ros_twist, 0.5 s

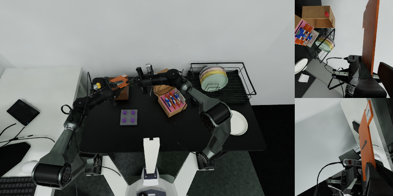R 327 88 408, 14 95 -27, -43 -19 -88, 3. L 306 123 417, 67 -69 -27, 50 15 85, 23. Camera -167 10 1078, 51 -2 -86, -5 -100 -1

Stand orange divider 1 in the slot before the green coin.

right_twist: {linear: {x: 0.001, y: -0.001, z: -0.001}, angular: {x: 0.00, y: 0.01, z: 0.01}}
right_gripper: {position: 0.000}
left_twist: {linear: {x: 0.000, y: 0.000, z: 0.000}, angular: {x: 0.00, y: 0.00, z: 0.00}}
left_gripper: {position: 0.024}
